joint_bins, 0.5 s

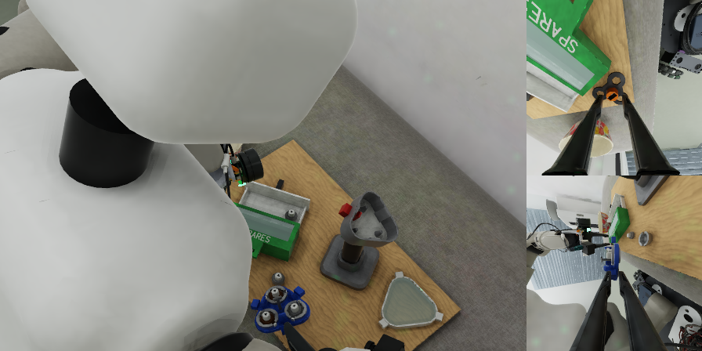R joints 6 -36 25 -9 93 15 40, 141 -76 97, 21 92 -33, 0 -34 -94, 7. L joints -78 37 -127 -2 -39 -11 39, 182 167 36, 3 4 -100, -97 25 -2, 27. Camera -46 -261 819, 34 44 -83, 79 -61 0

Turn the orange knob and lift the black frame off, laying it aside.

128 128 128 128 128 128 128 0 119 136 129 111 125 128 136 144
